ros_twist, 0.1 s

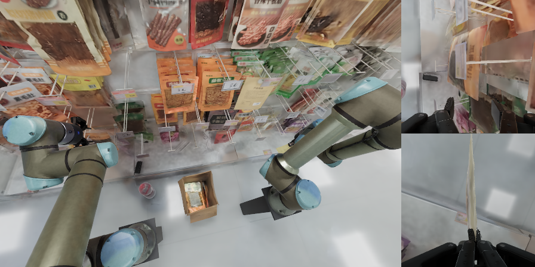R 317 -680 335, 6 -7 -100, -25 96 -9, 2. L 459 496 653, 45 -3 -89, 89 -6 45, 54. Camera 24 160 1314, 45 -20 -87, -25 -96 9

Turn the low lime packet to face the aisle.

right_twist: {linear: {x: -0.007, y: -0.042, z: 0.007}, angular: {x: 0.21, y: -0.01, z: -0.71}}
right_gripper: {position: 0.000}
left_twist: {linear: {x: 0.000, y: 0.000, z: 0.000}, angular: {x: 0.00, y: 0.00, z: 0.00}}
left_gripper: {position: 0.054}
